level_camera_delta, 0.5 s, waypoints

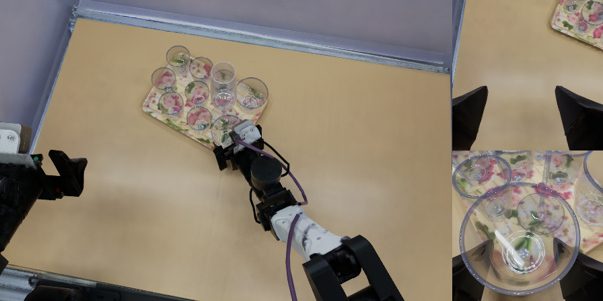R 7 713 214, -49 24 84, 86 1 50, 71. L -322 548 120, 6 52 85, 100 0 -8, 82. Camera 757, 0 97 24, 100 0 0

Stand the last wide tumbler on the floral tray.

R510492484500499500512 L501500499500500500501
